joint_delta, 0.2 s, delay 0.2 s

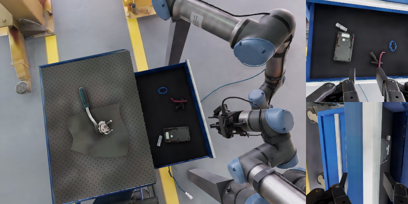R joints 35 -164 -77 -73 46 53, -53 146 -209, 86 -1 -51, 51 0 86, 55. L joints -166 -84 -155 -13 110 -77, 36 144 97, 40 -20 -90, 1 -97 22, 34. Camera 314 215 995, -5 -23 -97, -98 21 0

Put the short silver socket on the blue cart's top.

R510442583372462578501 L500500500500500500499
